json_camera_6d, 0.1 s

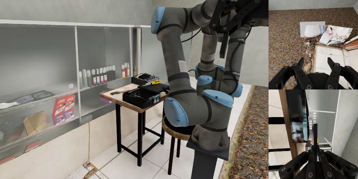R 208 -1 1133, -70 -28 65, 3 -93 -37, 13. L 189 -48 256, -26 96 -10, -84 -17 51, 87. Camera 469, 0 -94 -34
{"right": {"position": [0.208, -0.001, 1.133], "rotation": [-0.713, 0.235, -0.661, 0.034, -0.930, -0.367], "gripper": 0.013}, "left": {"position": [0.189, -0.048, 0.256], "rotation": [-0.470, -0.210, -0.857, -0.845, -0.174, 0.506], "gripper": 0.087}}

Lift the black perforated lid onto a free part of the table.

{"right": {"position": [0.244, -0.016, 1.174], "rotation": [-0.720, 0.232, -0.654, 0.034, -0.929, -0.368], "gripper": 0.000}, "left": {"position": [0.189, -0.048, 0.255], "rotation": [-0.468, -0.210, -0.858, -0.846, -0.174, 0.504], "gripper": 0.087}}
